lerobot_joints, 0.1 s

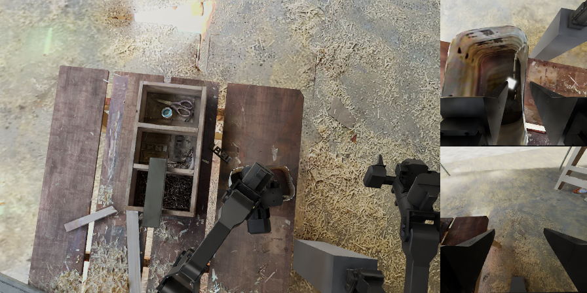R joints 0 69 74 -45 0 1, 351 -262 294, 77 -1 -64, -2 -100 -1, 86. L joints -31 80 63 -56 20 45, 221 60 150, 6 -44 -90, -98 -19 2, 37. Camera 186 195 1480, 13 1 -99, 10 -100 1
{"right_j1.pos": -0.3, "right_j2.pos": 69.3, "right_j3.pos": 74.3, "right_j4.pos": -44.6, "right_j5.pos": 0.1, "right_j6.pos": 1.0, "right_grip.pos": 100, "left_j1.pos": -30.8, "left_j2.pos": 80.1, "left_j3.pos": 62.7, "left_j4.pos": -55.6, "left_j5.pos": 19.9, "left_j6.pos": 45.1, "left_grip.pos": 44}

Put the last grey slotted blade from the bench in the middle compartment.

{"right_j1.pos": -0.3, "right_j2.pos": 69.3, "right_j3.pos": 74.3, "right_j4.pos": -44.6, "right_j5.pos": 0.1, "right_j6.pos": 1.0, "right_grip.pos": 100, "left_j1.pos": -30.7, "left_j2.pos": 80.2, "left_j3.pos": 67.3, "left_j4.pos": -60.3, "left_j5.pos": 19.9, "left_j6.pos": 45.2, "left_grip.pos": 42}
